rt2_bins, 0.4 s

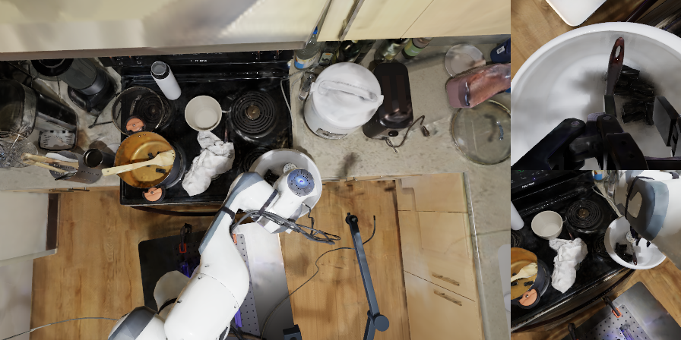R 275 -320 214, -6 12 -99, 70 71 4, 36. Camera 261 -240 1250, 12 -2 -99, -19 -98 0

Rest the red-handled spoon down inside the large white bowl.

0 128 128 140 128 128 128 151
